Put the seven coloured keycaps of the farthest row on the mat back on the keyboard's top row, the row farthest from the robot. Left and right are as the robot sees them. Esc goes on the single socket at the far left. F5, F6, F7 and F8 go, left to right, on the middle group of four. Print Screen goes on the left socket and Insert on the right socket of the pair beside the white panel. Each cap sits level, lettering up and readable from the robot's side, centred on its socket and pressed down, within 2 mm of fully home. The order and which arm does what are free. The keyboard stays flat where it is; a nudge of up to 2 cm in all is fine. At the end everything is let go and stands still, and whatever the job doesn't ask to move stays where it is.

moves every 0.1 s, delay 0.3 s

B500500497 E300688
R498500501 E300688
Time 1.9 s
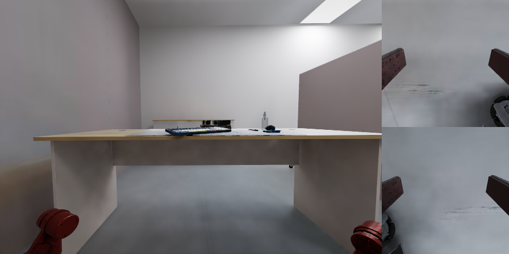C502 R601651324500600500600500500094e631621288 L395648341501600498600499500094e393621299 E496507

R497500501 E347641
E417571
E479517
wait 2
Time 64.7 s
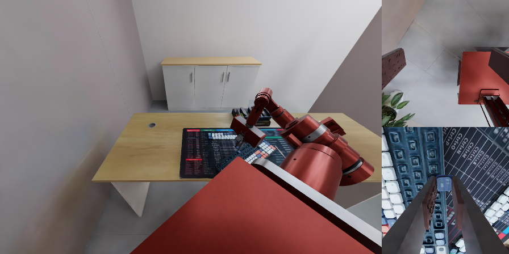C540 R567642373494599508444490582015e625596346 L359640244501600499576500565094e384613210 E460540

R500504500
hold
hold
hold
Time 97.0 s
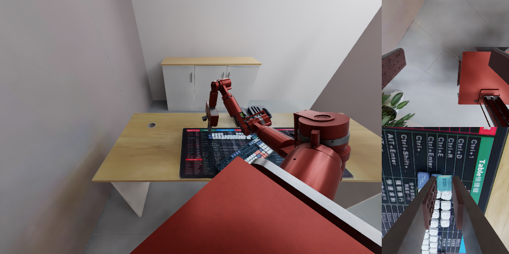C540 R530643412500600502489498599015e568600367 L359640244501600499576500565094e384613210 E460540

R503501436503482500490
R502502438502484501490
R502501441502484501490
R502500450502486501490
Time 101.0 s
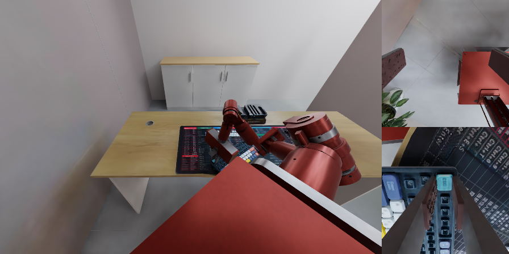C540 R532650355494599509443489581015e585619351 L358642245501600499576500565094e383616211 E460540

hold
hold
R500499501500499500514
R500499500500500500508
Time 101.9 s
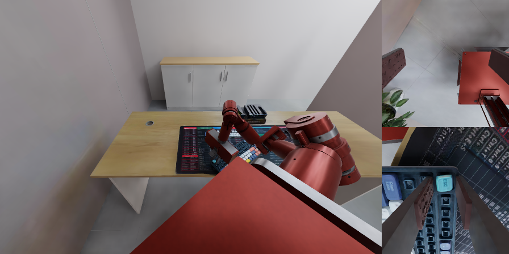C540 R532650357494599509442489581024e586617354 L358641246501600499576500565094e383615212 E460540

R500494500
R501489499
R496491505
R492494512
R495498508e502491509
R499502502e507493506
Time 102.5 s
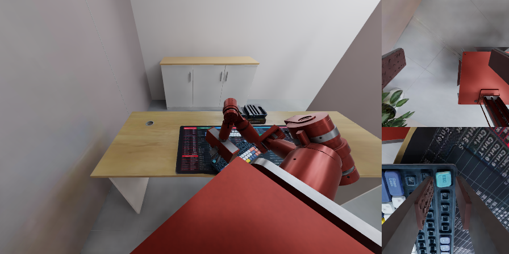C540 R532647357494599509442489581024e585616355 L358641246501600499576500565094e383615212 E460540

R500504501
R499505500
R500505500
R500504500
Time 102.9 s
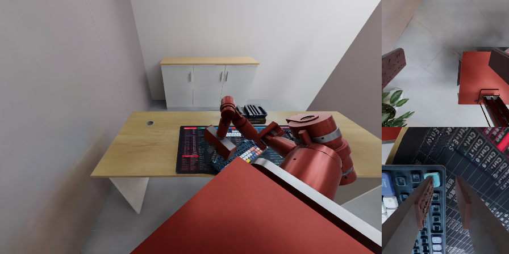C540 R531648358494599509442489581024e585614356 L358642245501600499576500565094e383616211 E460540

R500504500
R500504501
Re505497502
Re503497503
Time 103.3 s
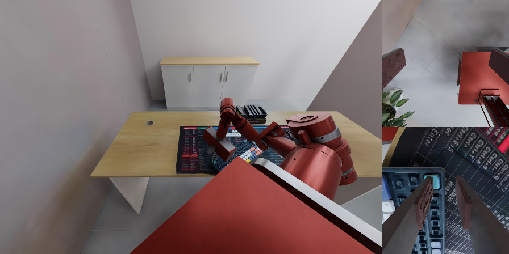C540 R530650358494599509443489581024e586615355 L358642245501600499576500565094e383616212 E460540

hold
hold
hold
R500494500501500500540
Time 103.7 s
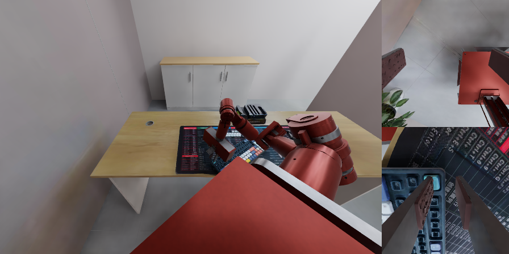C540 R529649360493599509442489581024e587613357 L358641246501600499576500565094e383615212 E460540

R500488500501500500540
R504479503499500499526
R508471506497500498506
R513472509496500497500
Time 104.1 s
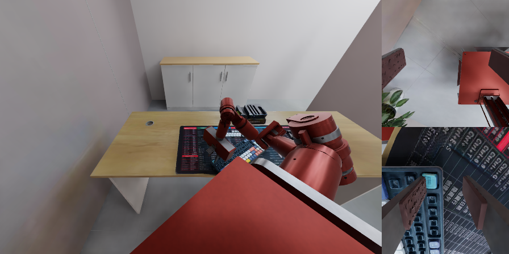C540 R529648360494599510442489581050e586612358 L358641246501600499576500565094e383615212 E460540

R517475511495500497500e506477517
R514486510495500497500e513480513
R511496508497500498500
R506499504
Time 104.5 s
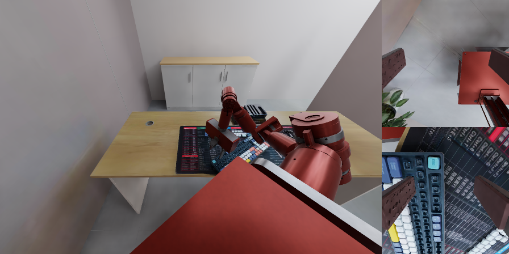C540 R533637362497600504442495581065e582608363 L358641246501600499576500565094e383615212 E460540

hold
hold
hold
hold
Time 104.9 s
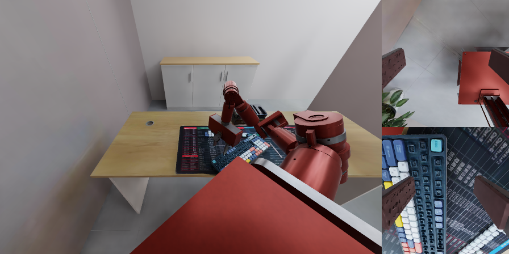C540 R538635365500600500442500581065e586603366 L358641246501600499576500565094e383615212 E460540

hold
hold
hold
hold
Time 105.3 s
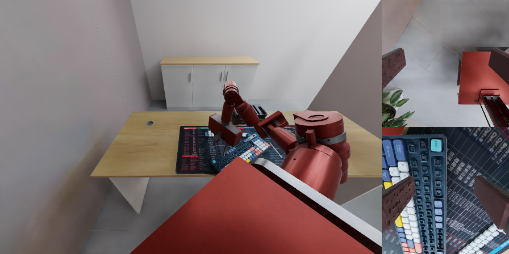C540 R538635365500600500442500581065e586603366 L358641246501600499576500565094e383615212 E460540

hold
hold
hold
hold
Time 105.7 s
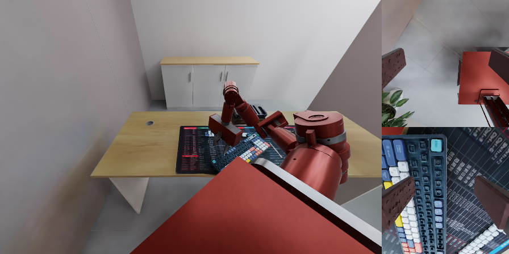C540 R538635365500600500442500581065e586603366 L358641246501600499576500565094e383615212 E460540

hold
hold
hold
hold
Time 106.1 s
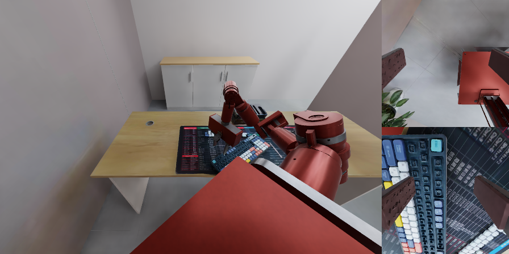C540 R538635365500600500442500581065e586603366 L358641246501600499576500565094e383615212 E460540

done
